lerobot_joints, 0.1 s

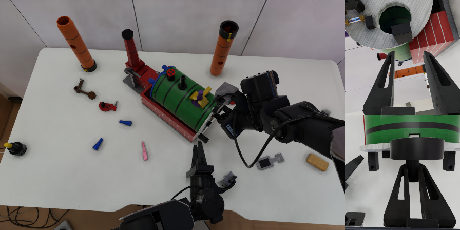R joints 22 122 -73 15 16 -24, 391 -123 136, 32 42 -85, 78 -63 -2, 15. L joints -69 159 -66 -83 71 92, 319 -58 73, 100 4 -5, -6 22 -97, 36. Camera 146 11 729, 39 1 -92, 4 -100 0
{"right_j1.pos": 22.1, "right_j2.pos": 121.6, "right_j3.pos": -73.4, "right_j4.pos": 14.8, "right_j5.pos": 16.4, "right_j6.pos": -24.1, "right_grip.pos": 15, "left_j1.pos": -68.7, "left_j2.pos": 158.9, "left_j3.pos": -66.0, "left_j4.pos": -82.8, "left_j5.pos": 70.6, "left_j6.pos": 92.3, "left_grip.pos": 37}

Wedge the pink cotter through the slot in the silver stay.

{"right_j1.pos": 22.1, "right_j2.pos": 121.6, "right_j3.pos": -73.4, "right_j4.pos": 14.9, "right_j5.pos": 16.4, "right_j6.pos": -24.1, "right_grip.pos": 0, "left_j1.pos": -68.1, "left_j2.pos": 154.1, "left_j3.pos": -56.7, "left_j4.pos": -80.1, "left_j5.pos": 66.5, "left_j6.pos": 94.7, "left_grip.pos": 38}
